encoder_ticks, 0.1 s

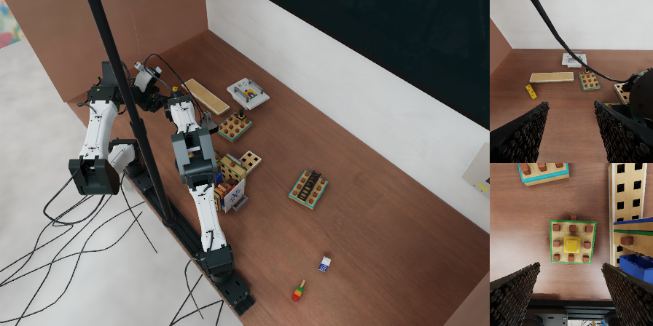R joints 66 122 103 -65 11 66, 206 137 101, 21 1 -98, -1 -100 -1, 89. L joints 49 31 41 -53 41 30, 195 306 250, 86 0 -51, 0 -100 0, 67. Camera -168 -549 1070, 38 44 -81, 76 -65 0
2802,3437,3215,1309,2169,2800,89,2610,2397,2517,1446,2509,2388,67

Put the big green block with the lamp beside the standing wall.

2800,3467,3194,1349,2204,2819,90,2556,2391,2549,1487,2334,2234,66
